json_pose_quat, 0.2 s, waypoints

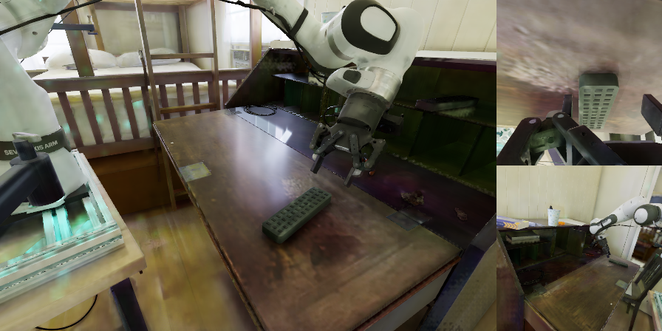R 438 -456 36, -59 -2 -81, 4 -100 0, 70. Camera 38 -672 288, 57 67 -47, 76 -65 0
{"arm": {"position": [0.438, -0.456, 0.036], "rotation": [0.005, 0.950, 0.019, -0.310], "gripper": 0.070}}

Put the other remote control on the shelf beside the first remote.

{"arm": {"position": [0.425, -0.454, 0.018], "rotation": [0.005, 0.951, 0.020, -0.310], "gripper": 0.071}}
